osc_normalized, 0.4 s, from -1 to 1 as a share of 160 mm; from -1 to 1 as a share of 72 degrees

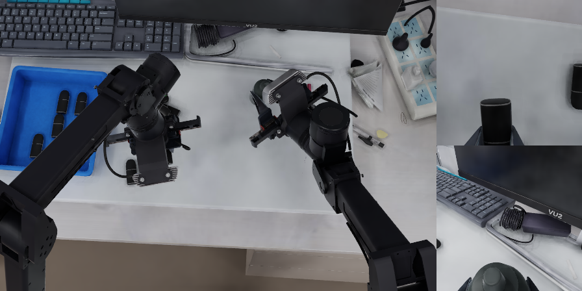R 463 -77 126, 71 65 -28, 68 -73 2, 38. L 346 97 84, -7 -20 -98, -22 96 -18, 20. Camera -1 -39 1110, 33 3 -94, 10 -99 0

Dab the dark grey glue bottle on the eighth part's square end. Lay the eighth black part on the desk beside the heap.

[-0.070, 0.143, 0.151, 0.048, -0.098, 0.084, 0.44, 0.006, -0.013, 0.009, -0.006, 0.141, 0.536, 0.82]
